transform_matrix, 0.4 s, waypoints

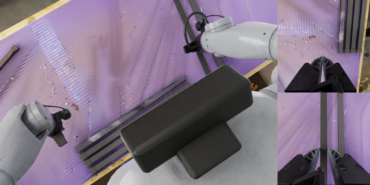R 281 -336 56, 26 -5 -97, -20 -98 0, 20. L 283 223 84, 1 -9 -100, -100 -3 0, 0. Camera 59 53 1147, 17 -11 -98, -54 -84 0
right matrix: 0.945 -0.204 0.257 0.281 -0.197 -0.979 -0.052 -0.336 0.262 -0.001 -0.965 0.056; gripper: 0.020
left matrix: 0.030 -1.000 0.007 0.283 -0.996 -0.031 -0.088 0.223 0.088 -0.005 -0.996 0.084; gripper: 0.000

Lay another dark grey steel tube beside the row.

right matrix: 0.940 0.231 0.251 0.269 0.222 -0.973 0.063 -0.260 0.259 -0.004 -0.966 0.057; gripper: 0.000
left matrix: 0.030 -1.000 0.006 0.283 -0.996 -0.030 -0.088 0.223 0.089 -0.003 -0.996 0.084
